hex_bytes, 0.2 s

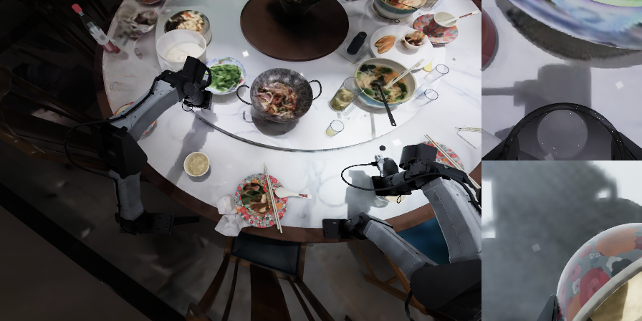R 488 647 92, 16 99 0, 99 -16 1, 8. L -179 619 466, 7 91 41, 98 1 -19, 52. Camera 718, -3 95 31, 100 3 0

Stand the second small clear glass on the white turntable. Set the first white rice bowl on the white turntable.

7E77B086B800800800FA08007D787D803817802856
